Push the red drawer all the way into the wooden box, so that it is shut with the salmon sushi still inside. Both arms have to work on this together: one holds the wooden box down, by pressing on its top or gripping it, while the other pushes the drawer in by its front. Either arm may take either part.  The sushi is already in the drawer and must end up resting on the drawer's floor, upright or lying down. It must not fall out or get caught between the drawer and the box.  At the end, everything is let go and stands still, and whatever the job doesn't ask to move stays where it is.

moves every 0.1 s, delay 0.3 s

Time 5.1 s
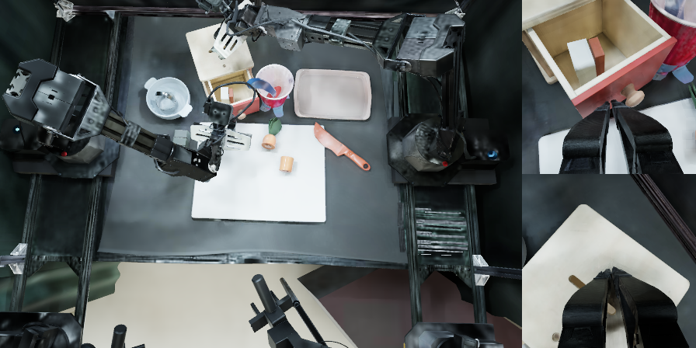C578 R470693381442574535552500586000 L480708332519555581597499478000

R503512496 L483504537
R503513496498500497500 L484504533
R503512496 L486504526
R503513496 L488505519
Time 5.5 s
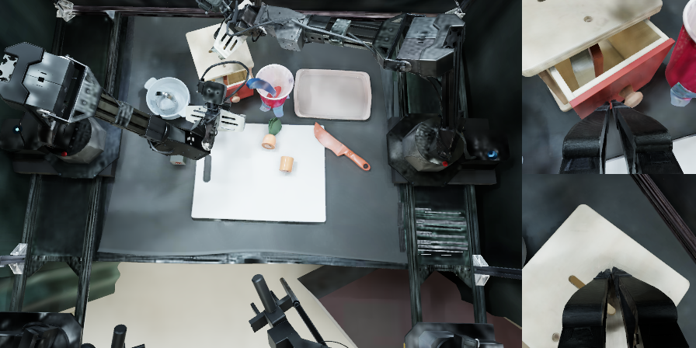C578 R470693381442574535552500586000 L476708346520555581597499477000

R503512496 L491505513
R503511496 L492505510
R502512496 L491505510
R503511496 L491505510
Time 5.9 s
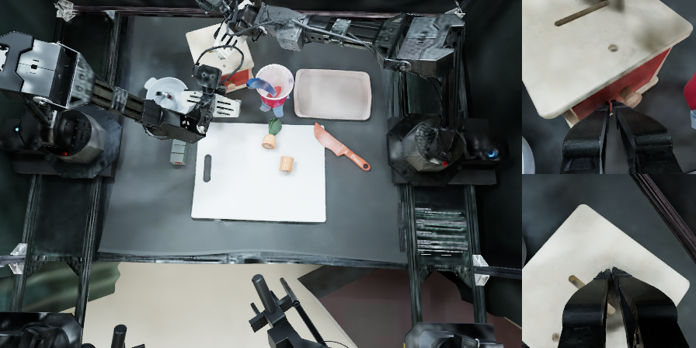C578 R470693381442574535552500586000 L473708354520555581597498477000

R503509495 L493505504
R503507496 L494504498500497501500
R503499496 L496501485501497501500
R504490497 L500497474
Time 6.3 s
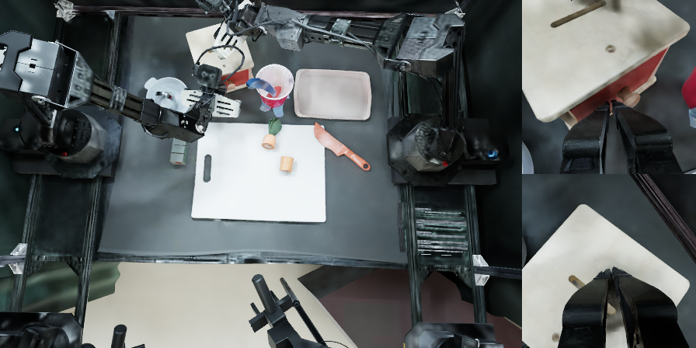C578 R470693382442574535552500586000 L473708355522555580597498475000

R504479497499499498540 L501490467500499501540
R504466497500499500540 L500484464499501501540
R504453498501499502540 L496476471499501501540
R503442497502499504532 L494471476500500500533
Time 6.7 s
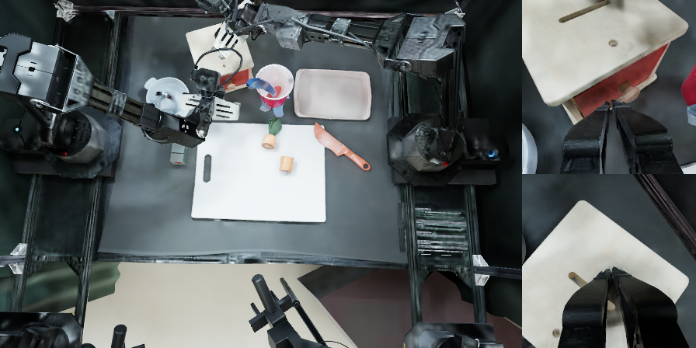C578 R472693381445576533552500585005 L473706350519554582598498479005

R501442498502499506519 L493477483500500500520
R501449500502500506507 L495483487500500501508
R498461501502500505500 L497493492
R497467501503500505500 L499499494
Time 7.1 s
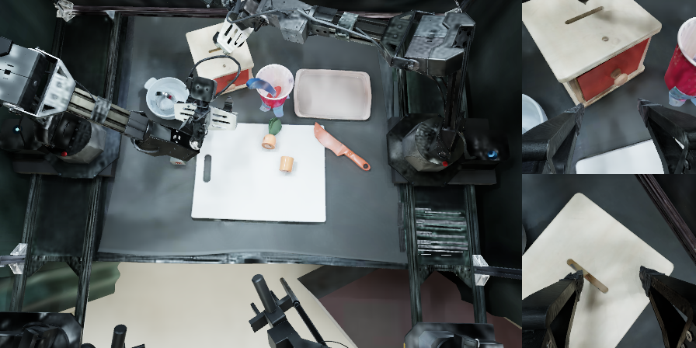C578 R475688380448579532552500586057 L471697342519555581598499478057

R496471501503499505500 L500502495
R495471500503499506500 L501502496
R495472500503499506500 L501503495
R496472501503500505500 L501503495
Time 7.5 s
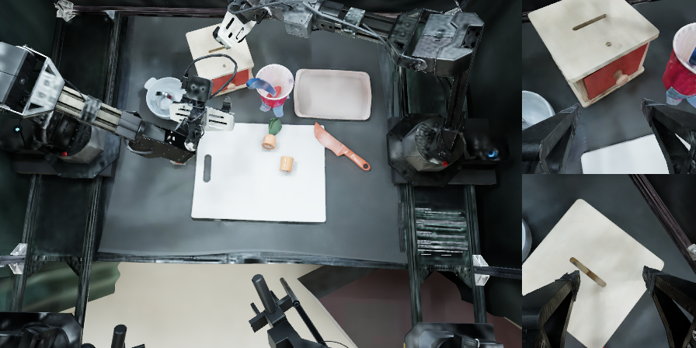C578 R476683380448579532552500585061 L470693340518555582598499479061

R497479500502500504500 L501503497
R497488499 L500503498
R498494499 L500502500
R498498499 L499503500
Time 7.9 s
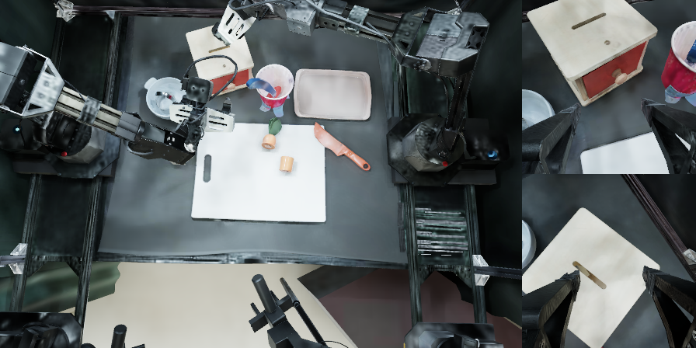C578 R476678380446577533552500586061 L470693339519555581598499478061

R499498499 L500502500
R499499499 L500502500
hold
hold
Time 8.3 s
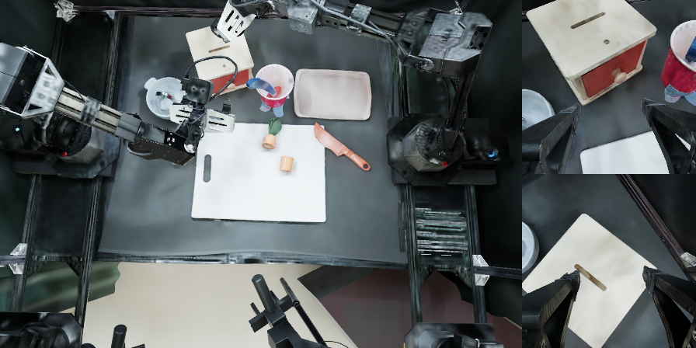C578 R476676381445576533552500586061 L470693339519555581598499478061

hold
hold
hold
hold
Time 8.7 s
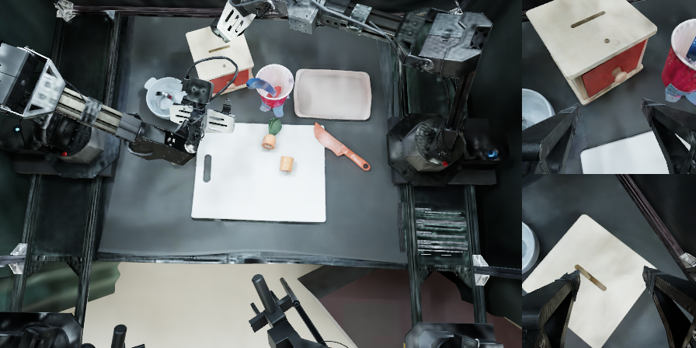C578 R476676381444576534552500586061 L470694339519555581598500478061

hold
hold
hold
hold
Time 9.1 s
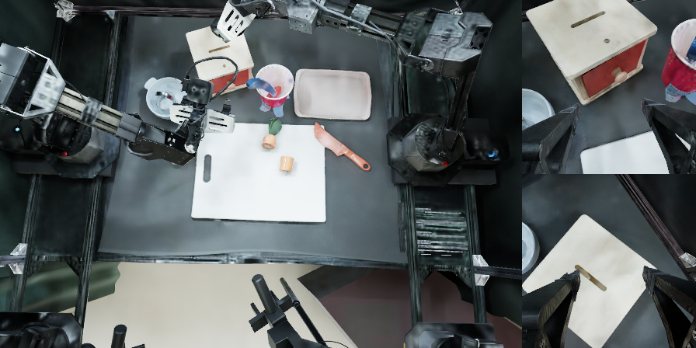C578 R476676381444576534552500586061 L470694339519555581598500478061

hold
hold
hold
hold
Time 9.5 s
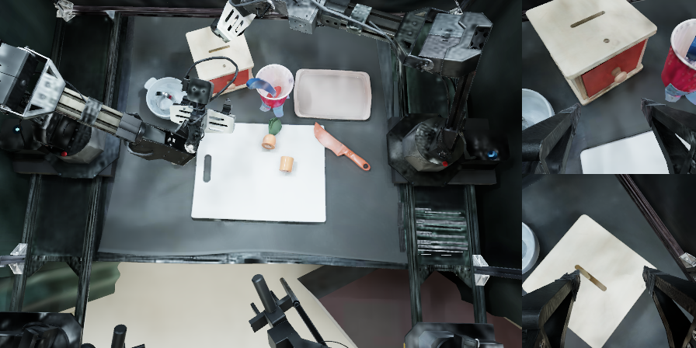C578 R476676381444576534552500586061 L470694339519555581598500478061

done
